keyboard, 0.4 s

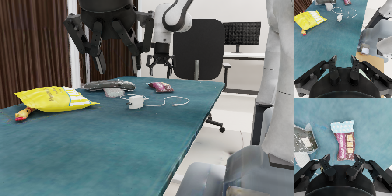R 69 160 1170, -3 100 -1, 98 3 19, 85. L -50 37 410, 8 86 51, 99 -2 -11, 51. Camera 244, 0 23 97, 100 0 0

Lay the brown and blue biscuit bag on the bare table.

R> d3 f1 w9 q2 L> d1 r5 s14 k1 q1 j1 x1
